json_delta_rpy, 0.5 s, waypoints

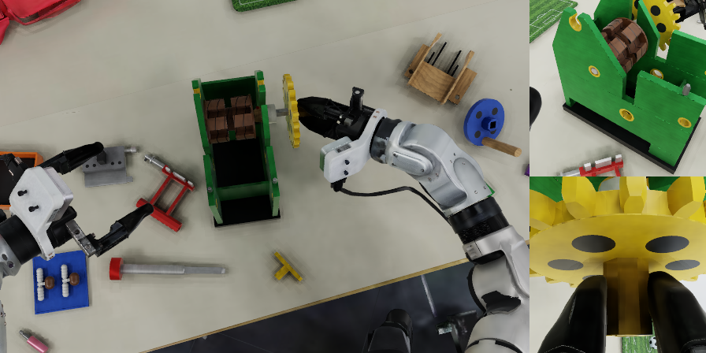R 403 -98 120, 66 70 -29, 46 -7 88, 19. L 341 151 229, 39 -86 -32, -91 -41 0, 81. Camera 149 32 835, 24 -7 -97, -27 -96 0

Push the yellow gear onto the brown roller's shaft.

{"right": {"position": {"x": 1.5, "y": 14.8, "z": 0.0}, "rotation": {"roll": -0.1, "pitch": 0.0, "yaw": -0.1}, "grip": 0.00}, "left": {"position": {"x": 0.1, "y": 0.1, "z": 0.0}, "rotation": {"roll": 0.0, "pitch": -0.1, "yaw": 0.1}, "grip": 1.00}}
